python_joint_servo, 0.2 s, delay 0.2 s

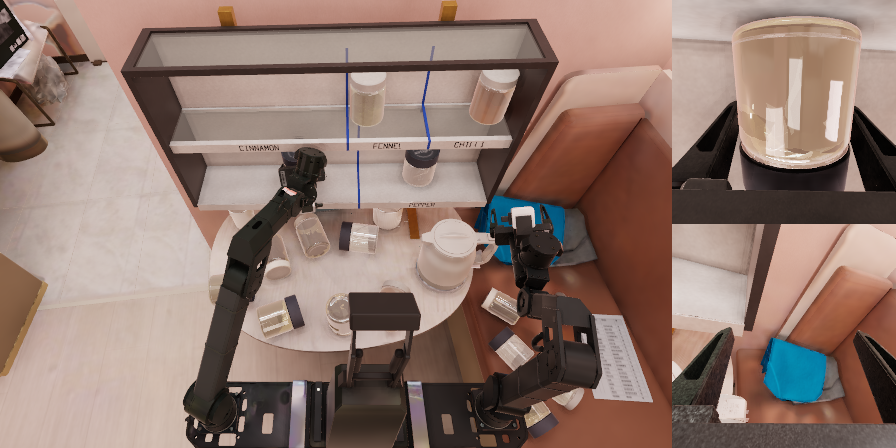R joints -11 82 -23 -57 1 -17, 375 -399 548, 97 -19 -11, -15 -94 31, 99. L joints -26 129 -118 16 31 161, 567 131 537, 89 14 -43, -15 99 -1, 85. Camera -173 23 1320, 57 1 -82, -1 -100 -3
right.servo_j([-0.199, 1.433, -0.410, -0.991, 0.022, -0.290])
right.gripper.move(0.099)
left.servo_j([-0.462, 2.258, -2.055, 0.278, 0.545, 2.807])
left.gripper.move(0.085)

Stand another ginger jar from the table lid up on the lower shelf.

right.servo_j([-0.427, 1.374, -0.367, -0.906, 0.187, -0.418])
left.servo_j([-0.475, 2.228, -2.024, 0.281, 0.558, 2.805])
left.gripper.move(0.100)
